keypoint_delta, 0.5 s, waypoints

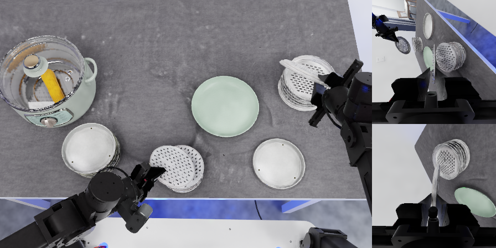R 306 673 384, -9 54 83, -41 74 -53, 9. L -76 740 175, 68 51 52, -42 86 -30, 10. Camera 884, -2 93 37, 100 2 0

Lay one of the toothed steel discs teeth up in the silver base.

R500500500496506496504493505 L649500534516494481510513473
